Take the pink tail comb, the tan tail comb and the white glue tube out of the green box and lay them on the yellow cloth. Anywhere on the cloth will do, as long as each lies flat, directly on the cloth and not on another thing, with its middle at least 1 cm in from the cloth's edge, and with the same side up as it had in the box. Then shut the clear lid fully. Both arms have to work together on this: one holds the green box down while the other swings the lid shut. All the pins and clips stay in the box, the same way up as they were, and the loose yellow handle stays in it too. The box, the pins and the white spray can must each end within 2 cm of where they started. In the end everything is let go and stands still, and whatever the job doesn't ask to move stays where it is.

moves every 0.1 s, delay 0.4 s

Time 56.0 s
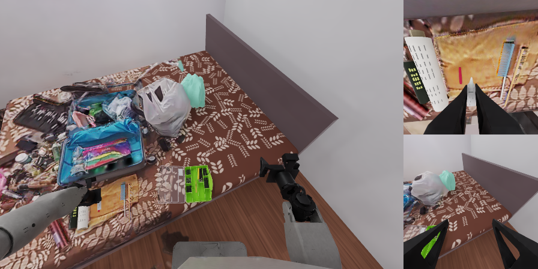C556 R570656326497537593600504501089e566644167 L356745304497600509596501527015e373607231 E500555

L502513502499500499490
L498509500
L500504502500500500516
L501501501500500500516
L500499500500500500513
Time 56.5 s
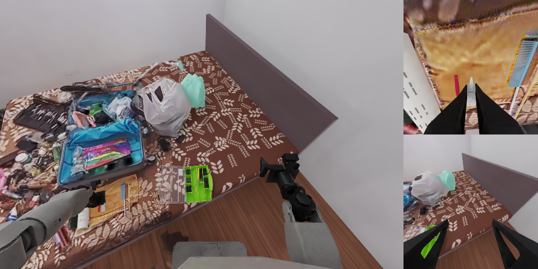C556 R570656326497537593600504501089e566644167 L355757304498600506596500527015e383617238 E500555

hold
hold
hold
hold
hold
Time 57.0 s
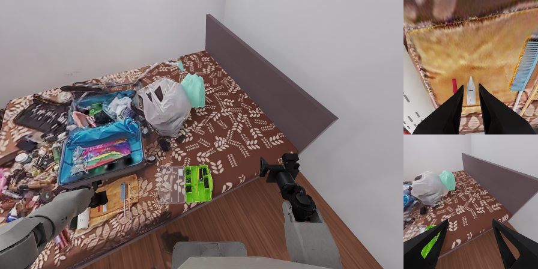C556 R570656326497537593600504501089e566644167 L356759304499600506596500527030e386620240 E500555

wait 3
L498497499
L495494499
L495490500
L497487500
L500478501501500500500
L500471500
L503460497503500501500
L506452497504500502500
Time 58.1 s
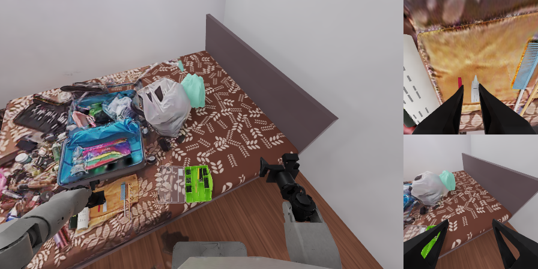C556 R570656326497537593600504501089e566644167 L353756304498600506596500527030e383617238 E500555

L524452499504501500485e468458475
L538456502503502499485e475464481
L551471504502503498491
L558486505501504497500
L563496506500504497500
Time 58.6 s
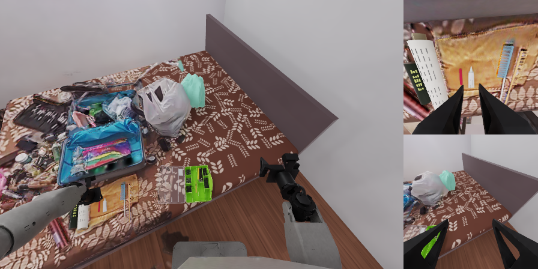C556 R570656326497537593600504501089e566644167 L356740305496599510596501527026e371605230 E500555

L564500505500503497500
L565501507500502497500
L564500508500502497500
L563500509501503497500
L563499509501503496500
